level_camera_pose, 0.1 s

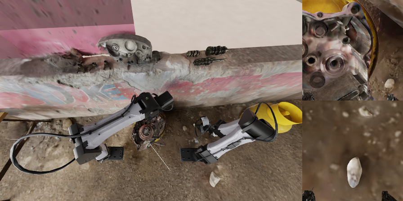R 451 874 165, -13 89 44, 97 1 26, 50. L 9 543 180, 4 97 24, 78 -18 60, 53. Camera 979, 0 90 44, 100 0 0
R613719291487589544597501526050 L502636295504597524578482560053

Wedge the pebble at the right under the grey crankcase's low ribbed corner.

R613720293485587547596502527050 L504636295504597524577482561052
